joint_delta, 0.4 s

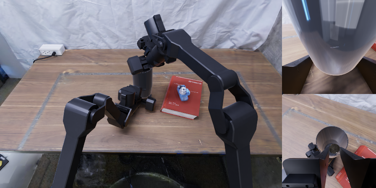R joints 26 122 122 -50 0 0, 500 1 208, 57 29 -77, 45 -89 -1, 19. L joints -24 136 65 54 0 0, 527 22 11, 88 -38 -30, -40 -92 -1, 78. Camera -67 12 638, 69 2 -73, 1 -100 -2

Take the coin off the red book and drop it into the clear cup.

R499569550534496495488 L500501500497499500482
